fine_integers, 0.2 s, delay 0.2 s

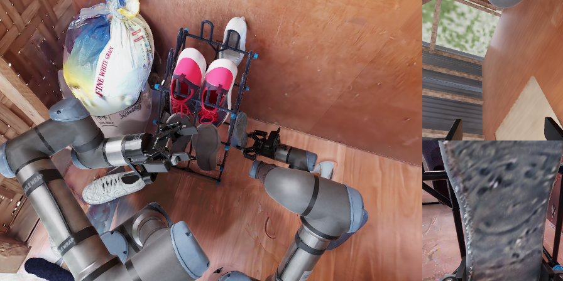R 581 -111 80, 17 92 -35, 98 -17 1, 69. L 272 38 611, 24 -88 42, 93 8 -36, 87. Camera 3 -14 1227, 42 2 -91, 28 -95 11
58054,-11084,7957,-16177,-13672,-11274,6945,27214,3844,61070,5540,11470,-15010,8667

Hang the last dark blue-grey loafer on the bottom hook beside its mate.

58182,-11070,7984,-16158,-13658,-11292,8760,27212,3839,61072,5530,11483,-14992,8756
